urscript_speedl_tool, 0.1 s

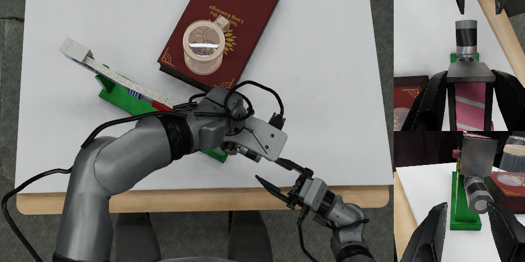R 131 837 82, -86 2 51, 51 -8 86, 38. L 75 788 131, 23 97 -12, -49 1 -87, 42. Camera 952, 0 98 18, 100 0 0

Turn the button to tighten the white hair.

speedl(in_tool([-0.009, 0.023, 0.012, 0.16, 0.11, 0.15]), a=5) # right
rq_move(132) # right
speedl(in_tool([0.000, 0.000, 0.000, 0.00, 0.00, 0.00]), a=5) # left
rq_move(133) # left
